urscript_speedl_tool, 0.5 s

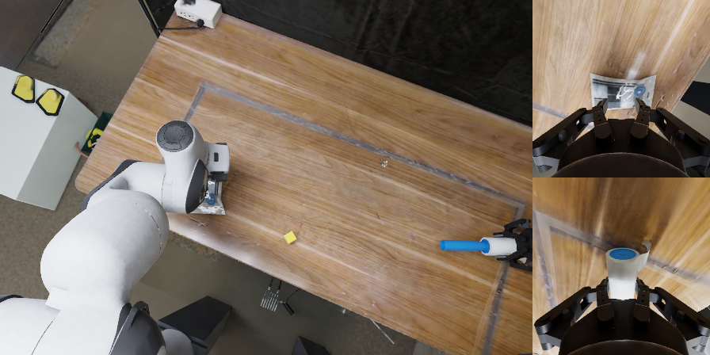R 657 999 56, -32 95 0, -3 -1 -100, 46. L -168 952 243, 0 100 1, 2 1 -100, 55. Camera 1036, 0 97 25, 100 0 0

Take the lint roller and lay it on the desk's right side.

speedl(in_tool([0.000, 0.000, -0.001, 0.00, 0.00, 0.00]), a=5) # right
rq_move(236) # right
speedl(in_tool([0.000, 0.000, 0.002, 0.00, 0.00, 0.00]), a=5) # left
rq_move(91) # left
